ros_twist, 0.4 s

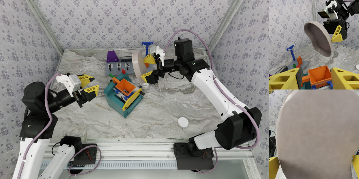R 308 -45 325, 12 95 -31, 98 -15 -10, 93. L 194 157 379, 58 -81 -7, -81 -58 -9, 36. Camera -112 -3 855, 50 1 -86, 0 -100 -1

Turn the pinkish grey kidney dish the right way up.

right_twist: {linear: {x: 0.019, y: 0.139, z: 0.084}, angular: {x: 0.41, y: 0.26, z: 0.40}}
right_gripper: {position: 0.086}
left_twist: {linear: {x: 0.000, y: 0.000, z: 0.000}, angular: {x: 0.00, y: 0.00, z: 0.00}}
left_gripper: {position: 0.036}
